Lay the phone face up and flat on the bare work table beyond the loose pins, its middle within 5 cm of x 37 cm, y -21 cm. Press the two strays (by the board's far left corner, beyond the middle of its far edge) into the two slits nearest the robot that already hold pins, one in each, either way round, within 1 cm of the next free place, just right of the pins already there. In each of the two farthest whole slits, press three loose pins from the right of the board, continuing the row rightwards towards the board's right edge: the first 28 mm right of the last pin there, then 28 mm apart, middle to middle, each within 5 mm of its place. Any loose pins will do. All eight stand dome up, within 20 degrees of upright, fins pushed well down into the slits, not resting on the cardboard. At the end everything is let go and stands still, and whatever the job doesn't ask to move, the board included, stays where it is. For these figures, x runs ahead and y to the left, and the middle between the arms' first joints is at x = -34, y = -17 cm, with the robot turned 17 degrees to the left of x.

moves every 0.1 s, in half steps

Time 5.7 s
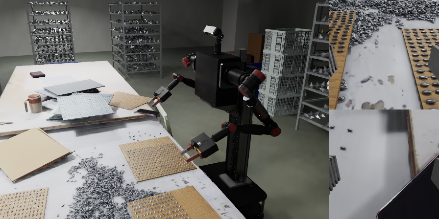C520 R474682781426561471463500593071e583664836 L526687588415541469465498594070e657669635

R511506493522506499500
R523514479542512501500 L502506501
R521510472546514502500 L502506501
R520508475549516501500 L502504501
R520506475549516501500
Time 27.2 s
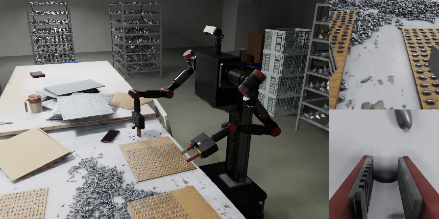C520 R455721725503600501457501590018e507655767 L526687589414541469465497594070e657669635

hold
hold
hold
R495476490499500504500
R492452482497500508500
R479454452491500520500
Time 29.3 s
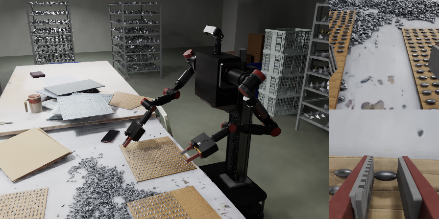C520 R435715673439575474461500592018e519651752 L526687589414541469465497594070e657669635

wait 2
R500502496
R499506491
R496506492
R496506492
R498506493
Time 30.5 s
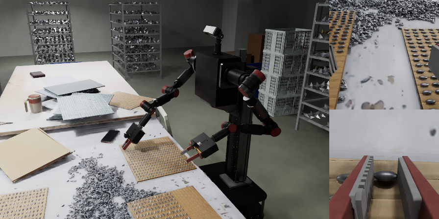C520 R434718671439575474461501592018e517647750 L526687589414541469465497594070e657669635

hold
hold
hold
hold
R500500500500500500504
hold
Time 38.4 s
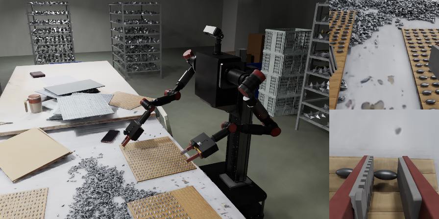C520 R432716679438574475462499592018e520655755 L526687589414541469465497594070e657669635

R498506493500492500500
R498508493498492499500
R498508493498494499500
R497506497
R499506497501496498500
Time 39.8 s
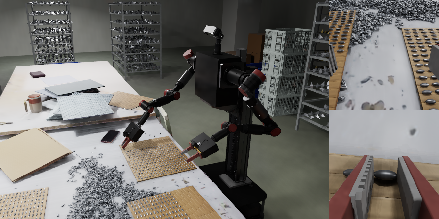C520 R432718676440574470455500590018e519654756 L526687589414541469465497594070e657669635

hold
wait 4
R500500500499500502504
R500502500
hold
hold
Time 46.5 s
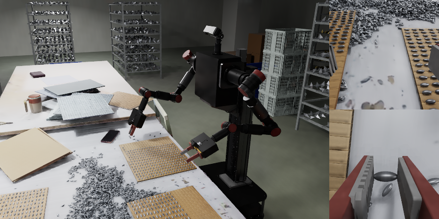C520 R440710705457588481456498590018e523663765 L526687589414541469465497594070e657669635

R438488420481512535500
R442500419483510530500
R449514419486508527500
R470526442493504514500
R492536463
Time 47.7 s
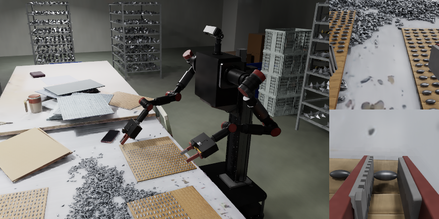C520 R429716686439575475463500593018e521658758 L526687589414541469465497594070e657669635

R499506491
R499506491
R498504493
R500504494
R500504494
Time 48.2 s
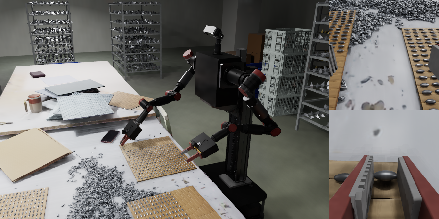C520 R429718684438575475463500593018e520657757 L526687589414541469465497594070e657669635

R499504497
R498502499
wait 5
R500498500
R502498501
hold
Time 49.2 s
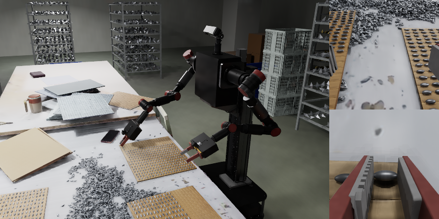C520 R429718684438575475463501593018e520656757 L526687589414541469465497594070e657669635

R502502501
R502504501
hold
R500502500
hold
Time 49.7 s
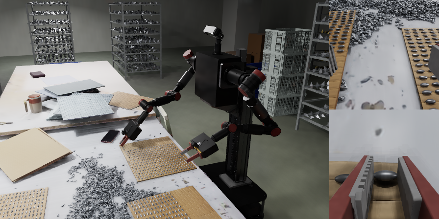C520 R429718683438575475462500593018e520656757 L526687589414541469465497594070e657669635

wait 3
R500498500
R500496500
R502498501
R502498501
R502502501
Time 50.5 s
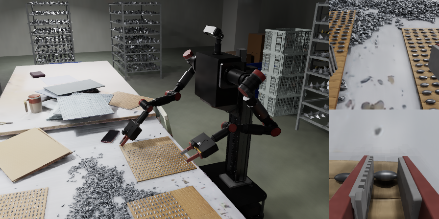C520 R429718684438575475463501593018e520656757 L526687589414541469465497594070e657669635

hold
R502504501
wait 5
R500500500500500500504
hold
hold
hold
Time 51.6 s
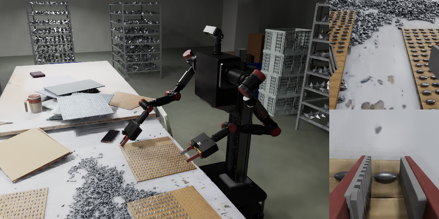C520 R429718684438575475463501593021e521657757 L526687589414541469465497594070e657669635

hold
hold
R507472509500504496500
R515444518502510490500
R538456548502520477500
R559476577502526467500
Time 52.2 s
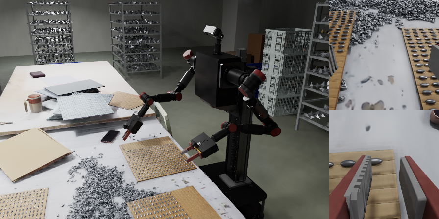C520 R435710691445582482473503596021e523657756 L526687589414541469465497594070e657669635

R568496587503530458506
R567502584503534456506
R565502584503534458500
R563500583503534458500
R564500586503534456500
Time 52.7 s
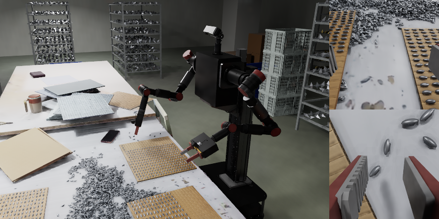C520 R453710713479598496505505600027e524658757 L526687589414541469465497594070e657669635

R568502587503532458500
R568510581502530465500
R573522574502526467500
R558538539501514481500
R538546506
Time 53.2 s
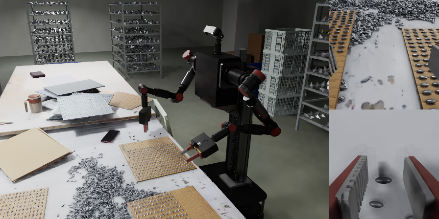C520 R469716730503600500527499596027e526661760 L526687589414541469465497594070e657669635

R521528495
R507508498
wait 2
R501502498
R501504496500502500500
R504504495
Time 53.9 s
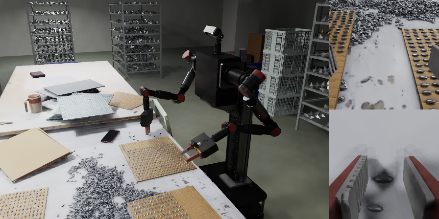C520 R471718730503600500528499596027e529662760 L526687589414541469465497594070e657669635

R504506495500504500500
R503506497
R503506497
R503504497
R503504497500502500500
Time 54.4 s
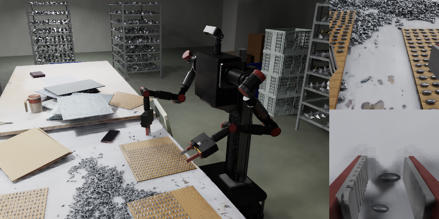C520 R471719728503600499529500596027e529662760 L526687589414541469465497594070e657669635

R503506497
R503506497
R503504499
R502502501
R502504501
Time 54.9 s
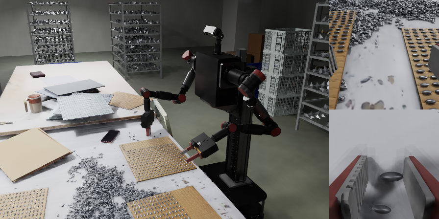C520 R472720728503600499530500595027e530662760 L526687589414541469465497594070e657669635

R503504499
R503504499
R503504499
R503504499
hold
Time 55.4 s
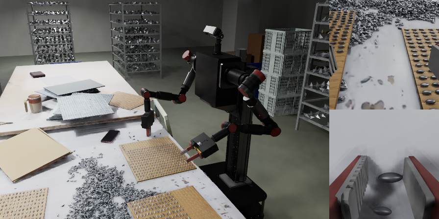C520 R473721727503600499530500595027e531662760 L526687589414541469465497594070e657669635

R503502499
R502504501
R502504501
R500500500
hold
R502500501
R502498501
hold
R500498500500500500488
R500500500500500500488
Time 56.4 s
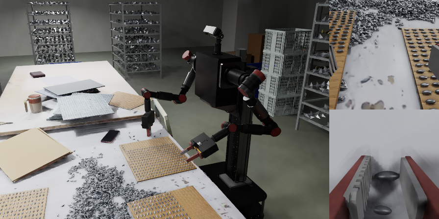C520 R473721727503600499530500595020e531662760 L526687589414541469465497594070e657669635

R500500500500500500494
hold
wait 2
R492474488500496506500
R483446477500490511500
R461454443498480523500
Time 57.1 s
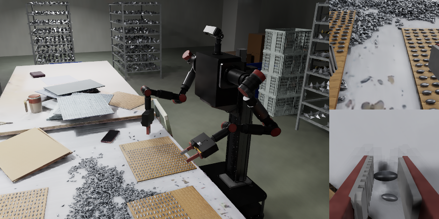C520 R470715723497600499525502597018e531661758 L526687589414541469465497594070e657669635

R443472417498472533500
R440482410498466540500
R439486411497464542500
R440490414497464542500
R442490415497464542500
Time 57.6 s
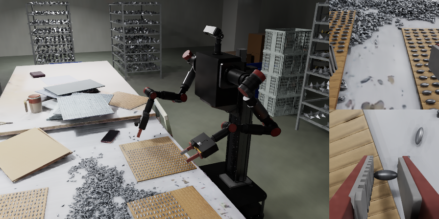C520 R454711701462592491492507599018e531659755 L526687589414541469465497594070e657669635

R441488412497466542500
R438488409497466542500
R440498408499468538500
R445506407498472533500
R467524433499484519500
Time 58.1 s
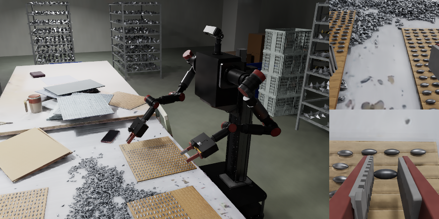C520 R440711677439575475463501593018e527656753 L526687589414541469465497594070e657669635

R490542458500496506500
R495528483
R498502493
hold
hold
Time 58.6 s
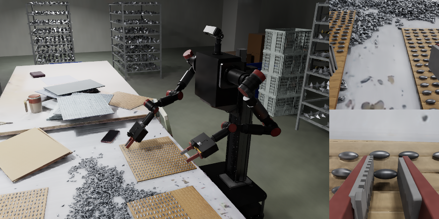C520 R439716673438575475462500593018e524653751 L526687589414541469465497594070e657669635

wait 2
R497504497
R496506492
R496506492
R496506492
R498506495
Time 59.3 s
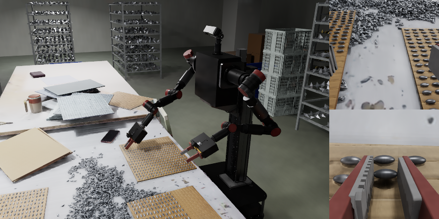C520 R438718672438575475462500593018e522651750 L526687589414541469465497594070e657669635

R500506496
R499506497
R498504499
hold
hold
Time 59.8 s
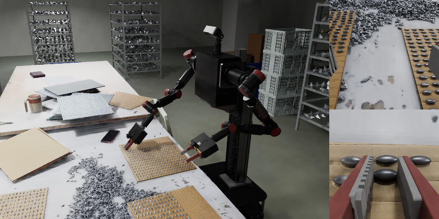C520 R438718671438574475462500593018e522650749 L526687589414541469465497594070e657669635

hold
hold
R500498500
R500496500
R504498501
R506500502
R504502501
hold
R500502500
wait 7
R502500501
R504500501
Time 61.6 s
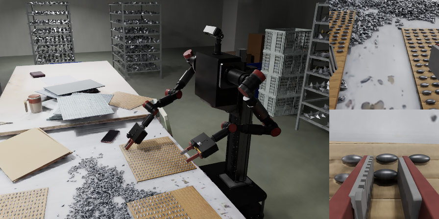C520 R438718672438574475462500593018e522651750 L526687589414541469465497594070e657669635

R504502501
R502502501
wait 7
R500498500
R498498499
hold
hold
R498500499
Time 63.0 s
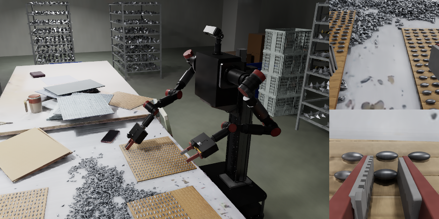C520 R439718672438574475462500593018e523651750 L526687589414541469465497594070e657669635

hold
R500502500
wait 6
R500500500500500500504
hold
hold
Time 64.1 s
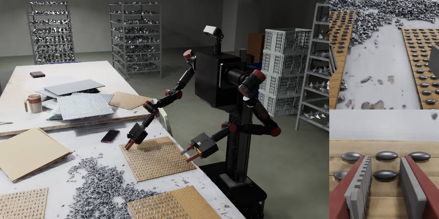C520 R439719672438574475462500593021e523651750 L526687589414541469465497594070e657669635

hold
hold
hold
R505474508500502496500
R512448515501504492500
R532456546502512484500
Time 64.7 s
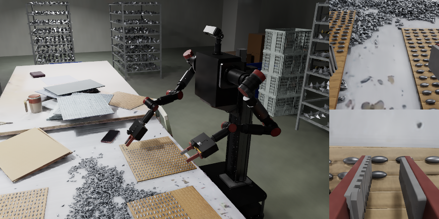C520 R440712675440577477465500594021e525653751 L526687589414541469465497594070e657669635

R551472574502516477500
R563492585501520473506
R564502587502522471506
R564504587504522467500
R564502587504522467500
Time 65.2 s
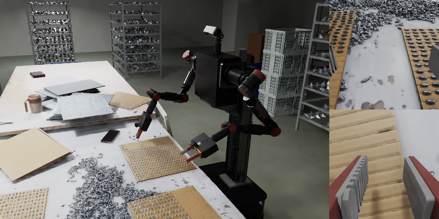C520 R456710697459591489484505599027e534660754 L526687589414541469465497594070e657669635

R563502585504522467500
R562504587504524465500e501512515
R562500587504524467500e498514518
R561500589503522469500
R562502587505522470500
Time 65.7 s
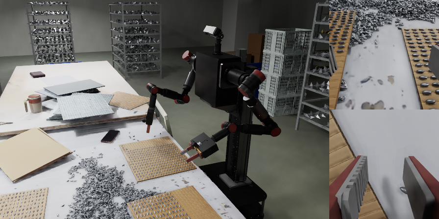C520 R473710720487599498506503600027e537663758 L526687589414541469465497594070e657669635

R562500587504520472500
R563512577502516477500
R565526567501514479500
R553538535502508488500
R536544507
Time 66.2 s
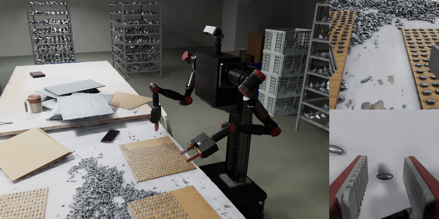C520 R488715735503600500519499598027e543667763 L526687589414541469465497594070e657669635

R520526499
R507506498
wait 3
R500502500
R501506498
R501508498
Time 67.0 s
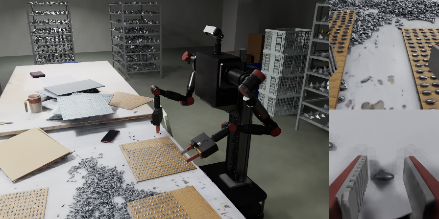C520 R489718735503600501519499598027e546668764 L526687589414541469465497594070e657669635

R503506499
R503504499
R503504499
R503506497
R503508497
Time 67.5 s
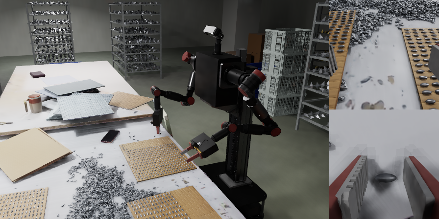C520 R490719735503600501519499598027e546668764 L526687589414541469465497594070e657669635

R501504498
R502504501
R504506500
R503504499
R501502498
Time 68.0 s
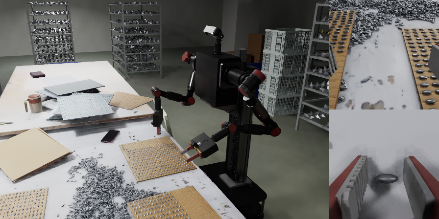C520 R490720735503600501519499598027e547668764 L526687589414541469465497594070e657669635

R502504501
R502504501
R503504499
hold
R502502501
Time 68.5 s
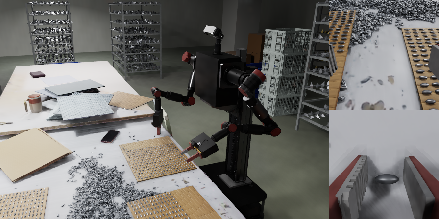C520 R491721734503600501519499598027e548668764 L526687589414541469465497594070e657669635

R502504501
R503504499
R500500500
R500500500
R500498500
hold
R502498501
R503496499
R501498498
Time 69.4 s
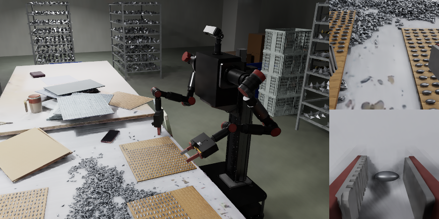C520 R491721734504600501519499598027e548668764 L526687589414541469465497594070e657669635

R500502500
hold
R500502500
R500502500
R500504500
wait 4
R500498500
R500496500
hold
